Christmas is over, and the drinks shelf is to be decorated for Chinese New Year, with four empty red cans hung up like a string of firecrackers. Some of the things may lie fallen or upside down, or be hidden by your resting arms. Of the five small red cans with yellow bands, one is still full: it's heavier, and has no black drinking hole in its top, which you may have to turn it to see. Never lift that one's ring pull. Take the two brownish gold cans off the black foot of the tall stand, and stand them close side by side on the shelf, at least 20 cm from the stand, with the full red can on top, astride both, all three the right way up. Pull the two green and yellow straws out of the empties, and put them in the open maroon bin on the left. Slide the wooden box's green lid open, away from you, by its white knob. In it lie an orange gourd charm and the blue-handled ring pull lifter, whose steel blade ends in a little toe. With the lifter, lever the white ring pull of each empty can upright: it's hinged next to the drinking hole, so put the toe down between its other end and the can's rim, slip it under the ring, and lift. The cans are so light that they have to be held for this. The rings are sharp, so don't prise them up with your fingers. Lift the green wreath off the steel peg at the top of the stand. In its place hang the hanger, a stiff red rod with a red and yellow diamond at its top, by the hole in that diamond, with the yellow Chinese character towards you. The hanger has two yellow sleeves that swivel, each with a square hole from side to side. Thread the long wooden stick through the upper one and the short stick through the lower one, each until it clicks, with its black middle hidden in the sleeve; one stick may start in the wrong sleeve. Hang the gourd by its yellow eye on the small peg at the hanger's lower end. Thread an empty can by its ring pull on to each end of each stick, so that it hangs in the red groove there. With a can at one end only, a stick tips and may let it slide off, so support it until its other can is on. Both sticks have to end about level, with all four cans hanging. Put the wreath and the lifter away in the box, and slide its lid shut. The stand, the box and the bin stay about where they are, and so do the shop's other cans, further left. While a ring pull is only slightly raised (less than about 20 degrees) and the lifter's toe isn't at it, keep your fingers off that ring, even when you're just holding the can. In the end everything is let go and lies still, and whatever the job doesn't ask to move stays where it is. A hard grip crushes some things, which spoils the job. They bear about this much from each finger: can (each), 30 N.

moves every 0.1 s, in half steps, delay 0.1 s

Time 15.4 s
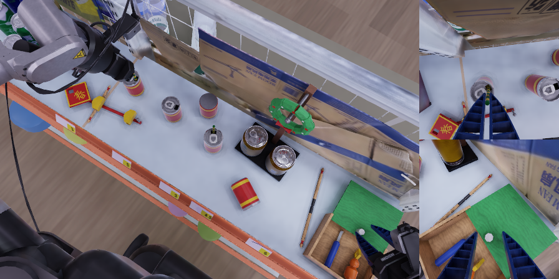C572 R596694252475577559592500539040e587627152 L450679356523593529579500439006e389607289

L501472502
L503470501
L503468501
L501466502
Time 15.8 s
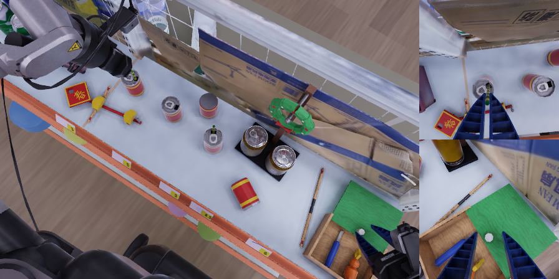C572 R596694252475577559592500539040e587627152 L450673356523593529579500439006e389607289

L501468502
L503468501
L503474501
L503484501
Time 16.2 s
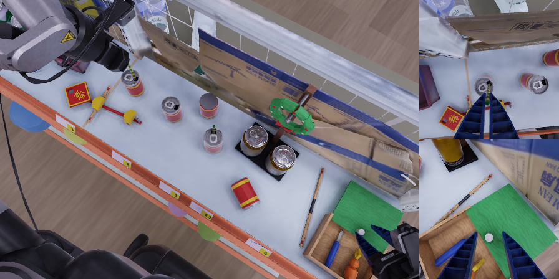C572 R596694252475577559592500539040e587627152 L450667356523593530579500439006e390606288

L503494501
hold
hold
L495494507504500498500e496500495
L476482525511498495500e481500485
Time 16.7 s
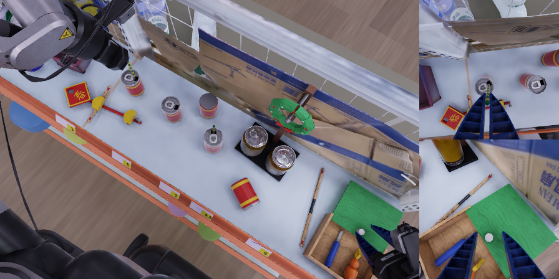C572 R596694252475577559592500539040e587627152 L450666356524592530579500439006e388606287

L446468549522496490500e462502467
L415456568532492482500e444508449
L388452577539488479500e431520436
L365460574542486477500e427538427
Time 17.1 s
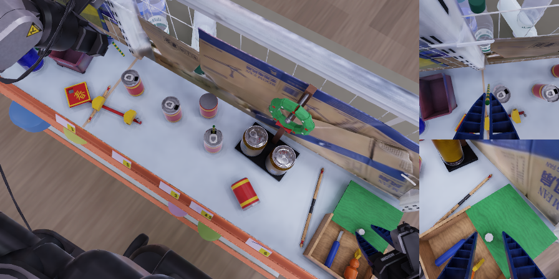C572 R596694252475577559592500539040e587627152 L435658369532580550582503442006e379609279

L354470566546484475500e427564422
L354492553547482473500e434588423
L367520538545484474500e446606426
L391550524541484475500e464620435
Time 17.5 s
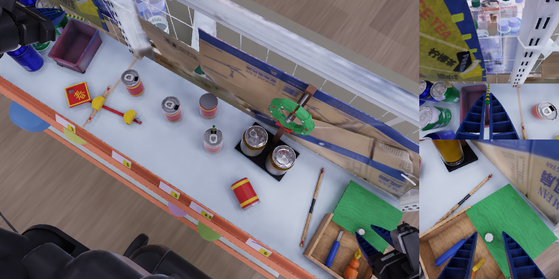C572 R596694252475577559592500539040e587627152 L406655381537552577588507453006e367624264

L423570515537484475500e484626448
L459586507531486476500e502626459
L489588501523488478500e515616471
L511578499518490482500e523598480
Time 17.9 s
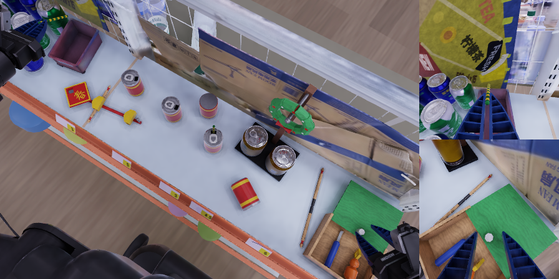C572 R596694252475577559592500539040e587627152 L395670383534527590593503464006e365646255

L522558500514492487500e523572489
L521536498507496492500e515544495
L513512500e508518498
L504502500
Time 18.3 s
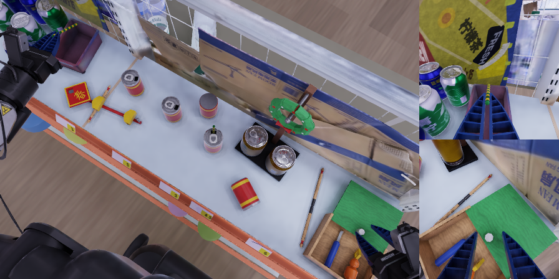C572 R596694252475577559592500539040e587627152 L398679383532519593595499468006e368658253

hold
hold
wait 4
L500512500
L500524500
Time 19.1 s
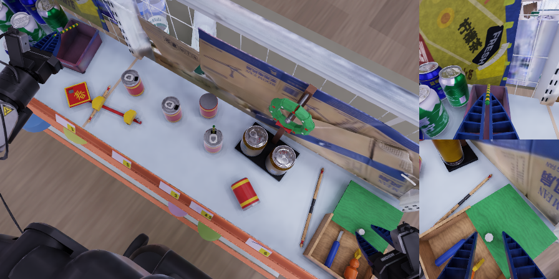C572 R596694252475577559592500539040e587627152 L398679383532519593594500467006e369660252

L498530501
L498526501
L498522501
L498520501
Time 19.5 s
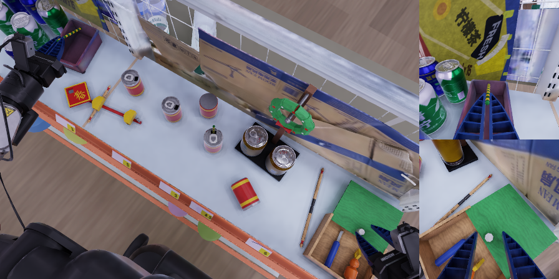C572 R596694252475577559592500539040e587627152 L398685383532519593594500467006e372665252

L498514501
L498514501
L498514501
L498514501
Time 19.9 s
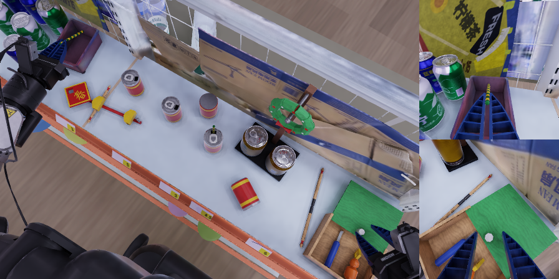C572 R596694252475577559592500539040e587627152 L399688383532519593594500467006e374668252

L498512501
L496510502
L496510502
L498508501
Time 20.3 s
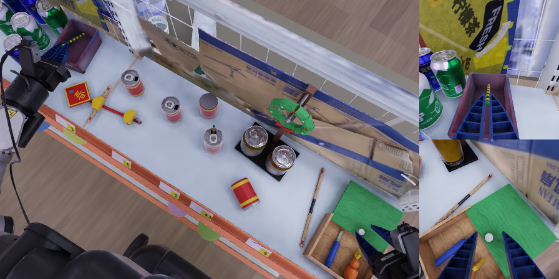C572 R596694252475577559592500539040e587627152 L398690383532519593594500467006e376671252

L497508499
L497508499
L496508502
L498506501
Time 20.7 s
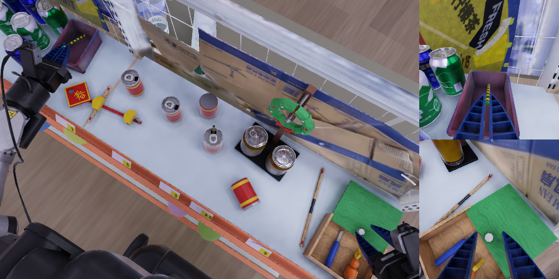C572 R596694252475577559592500539040e587627152 L398692383532519593594500467006e377672252

L498506501
L497508499
L498508501
L498508501
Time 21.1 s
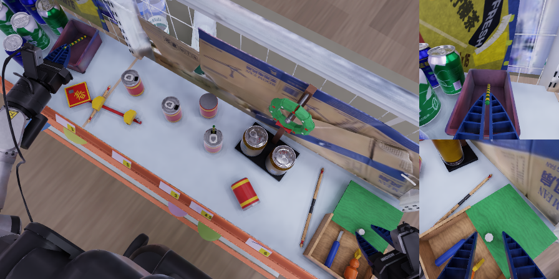C572 R596694252475577559592500539040e587627152 L398694383532519593594499467006e378673252

L498508501
L496508500
L496504500501500497523
L498500501502500499523
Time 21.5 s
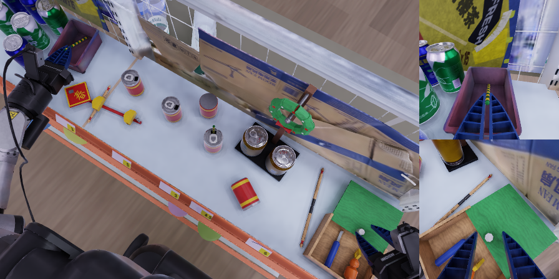C572 R596694252475577559592500539040e587627152 L398695383533519593594499467013e379675252

L498500501499500498514
hold
hold
hold
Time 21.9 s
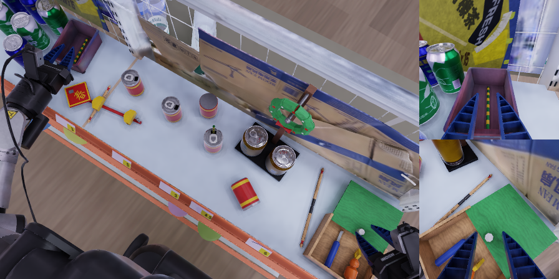C572 R596694252475577559592500539040e587627152 L398695383533519593594499467027e379674252

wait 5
L513480498502506504500e489488501
L553434490505524515500e467456505
L615394466506546526500e445418511
L668396434502564532500e438390519
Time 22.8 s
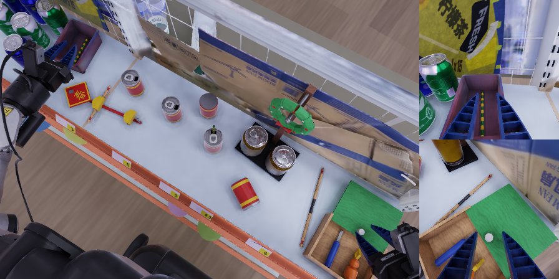C572 R596694252475577559592500539040e587627152 L409683380546520587587508452027e374666254

L689440399494570534500e450382524
L668484387488564530500e468396525
L610508411488544521500e485432519
L543508459494518510500e495472507
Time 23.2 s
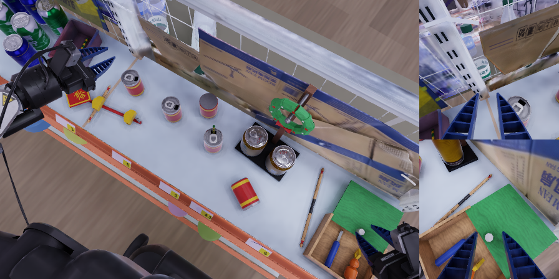C572 R596694252475577559592500539040e587627152 L441676361572536559557519420027e366649258

L508504489
hold
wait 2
L504496500e499494503
L511490499499502503500e500482509
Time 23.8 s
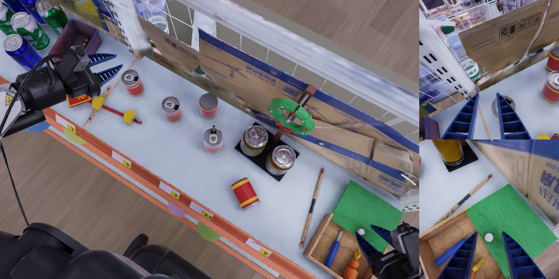C572 R596694252475577559592500539040e587627152 L442676360572538558555519419027e366645259

L521480498496506506500e502466521
L531470496495510509500e502452532
L544462494493512512500e508436540
L555460489489514514500e514424547
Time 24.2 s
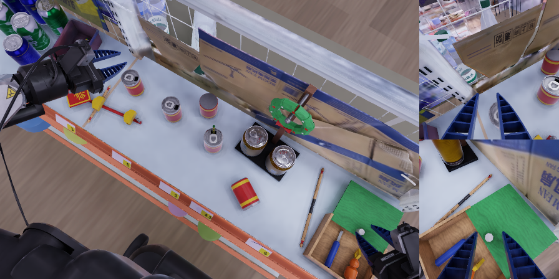C572 R596694252475577559592500539040e587627152 L448671359573544552550517415027e367636265

L566460481490518516500e523414551
L578466473487518520500e534410552
L585472465485518523500e547406555
L594478455485518525500e559404553
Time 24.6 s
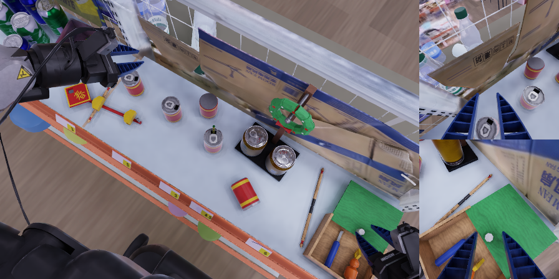C572 R596694252475577559592500539040e587627152 L464664354572558538537514408027e374619275

L597488444484518526500e571406550
L596504431483518528500e580414546
L591514427484516530500e589422541
L584518421485514529500e592428533
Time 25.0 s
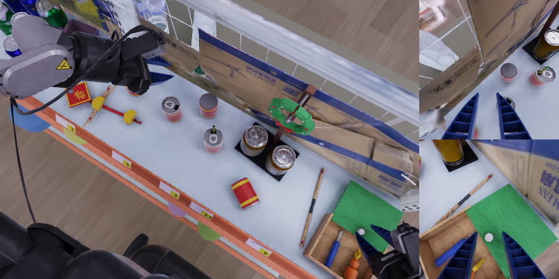C572 R596694252475577559592500539040e587627152 L482664341562575522525508403027e389601284

L578526418485512529500e595440527
L564534418487512528500e593450522
L553536421488510526500e587462515
L539534430489508523500e576470510
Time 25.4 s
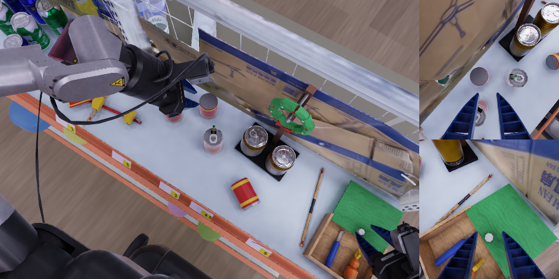C572 R596694252475577559592500539040e587627152 L496670325547588510517503401027e406591289

L529530441492506520500e565478506
L519524457494504516500e548486503
L512514474497504508500e528494502
L506504490e510498502
